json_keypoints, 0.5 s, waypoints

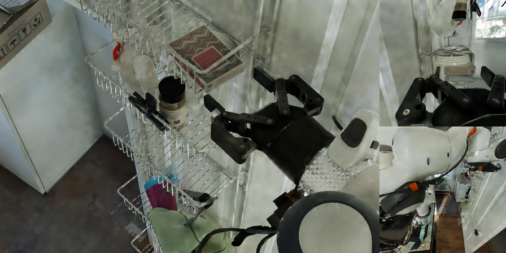R 586 188 650, 40 91 -9, -91 41 2, 81. Camera 148 3 1227, 50 29 -82, 50 -87 0
{"arm": {"points": [537.6, 79.2, 660.0, 632.0, 168.0, 648.9, 540.2, 208.9, 650.5]}}

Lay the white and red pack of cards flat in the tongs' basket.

{"arm": {"points": [545.2, 91.5, 666.3, 638.7, 180.9, 653.5, 547.0, 220.8, 653.3]}}
